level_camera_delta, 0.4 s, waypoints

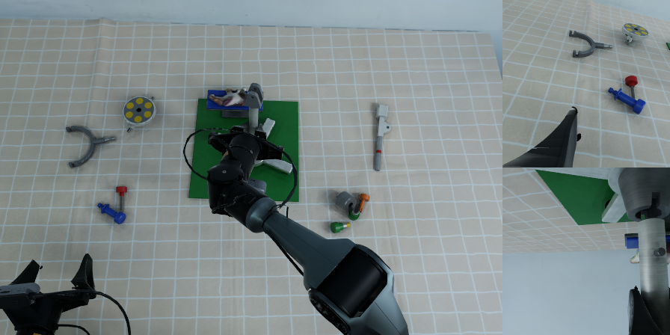R 7 793 428, 21 56 80, -97 2 24, 18. L -345 800 152, 1 37 93, 98 -19 7, 100. Camera 927, 0 92 40, 100 0 0

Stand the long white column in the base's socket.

R501507500502499500482 L500500500
